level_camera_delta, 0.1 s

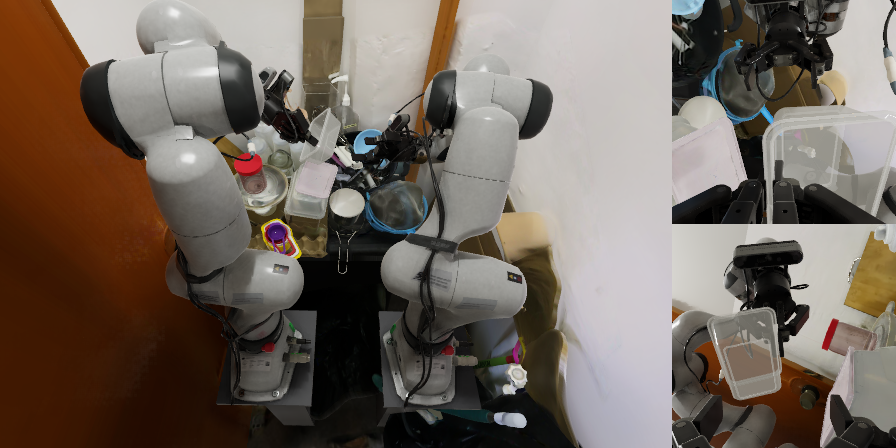R 51 663 769, -91 -28 -30, -36 89 28, 90. L -74 613 744, 78 53 -32, 43 -84 -34, 7. Camera 959, -1 80 60, 100 2 0

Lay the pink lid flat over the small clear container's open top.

R503547517487483463500 L500500500500500500493
